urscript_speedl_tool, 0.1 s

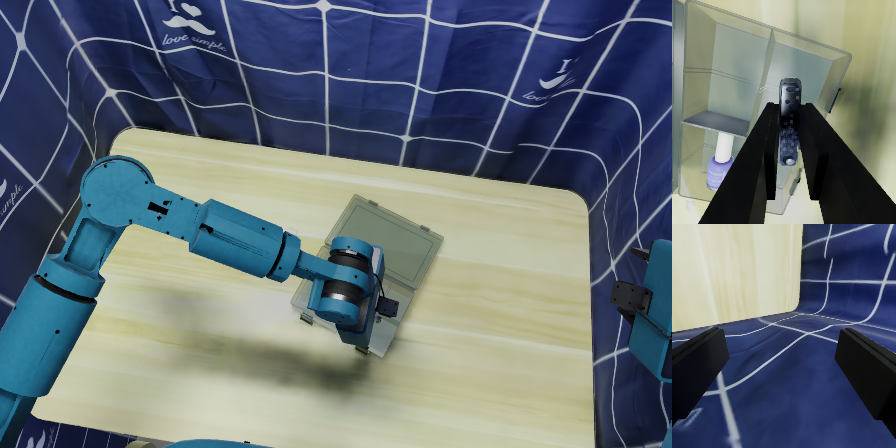R 391 775 249, 8 83 55, 14 -56 82, 72. L 53 1057 281, 11 99 -2, -23 0 -97, 13. Camera 1138, 0 92 39, 100 0 0

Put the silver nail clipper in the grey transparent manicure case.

speedl(in_tool([0.000, 0.000, 0.000, 0.00, 0.00, 0.00]), a=5) # right
rq_move(0) # right
speedl(in_tool([0.002, 0.013, 0.063, -0.04, 0.02, 0.01]), a=5) # left
rq_move(232) # left
